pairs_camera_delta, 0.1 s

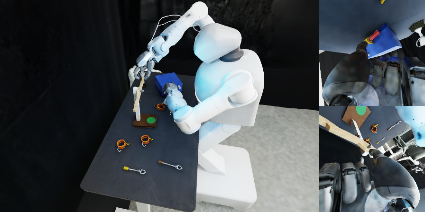R -108 -172 1137, -7 92 39, 99 11 -7, 32, tips -54 -73 198, -50 -110 198, -27 -76 98, -7 -80 92, 11 -87 83. L 85 -117 1428, -18 16 97, -28 -95 10, 72, tips -58 56 200, -58 140 200, -22 76 100, -3 78 94, 16 85 83. Camera 973, 0 -74 -67

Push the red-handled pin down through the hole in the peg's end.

R: position x=+0 y=+0 z=+0 rotation rx=+0.0 ry=+0.0 rz=+0.1 grip=+2 thumb thumb_x=+0 thumb_y=+0 thumb_z=+0 index index_x=+0 index_y=+0 index_z=+0 | L: position x=-1 y=+3 z=+6 rotation rx=+0.0 ry=-0.4 rz=+0.4 grip=-41 thumb thumb_x=+10 thumb_y=+20 thumb_z=-3 index index_x=+10 index_y=-23 index_z=-2
